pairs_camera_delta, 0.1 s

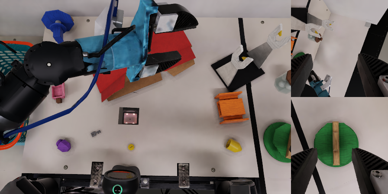R 447 146 555, 19 -21 96, 93 34 -11, 53. L 70 -109 395, 87 -27 41, 20 -57 -80, 69. Camera 700, -1 -27 -96

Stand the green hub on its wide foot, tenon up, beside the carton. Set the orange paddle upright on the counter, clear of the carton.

R: position x=+1 y=+0 z=-1 rotation rx=+0.1 ry=+0.2 rz=+0.2 grip=-1 | L: position x=+31 y=+4 z=+7 rotation rx=-7.3 ry=+4.0 rz=-1.5 grip=-7
